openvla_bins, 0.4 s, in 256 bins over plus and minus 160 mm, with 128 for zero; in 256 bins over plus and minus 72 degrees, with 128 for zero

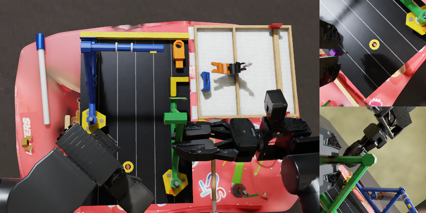R 39 73 728, -100 1 -7, -6 -69 72, 14. L -133 101 744, -12 12 99, -68 72 -17, 13. Camera 858, 8 -14 -99

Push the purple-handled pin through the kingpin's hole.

128 128 128 128 128 128 0 144 134 125 111 143 112 0
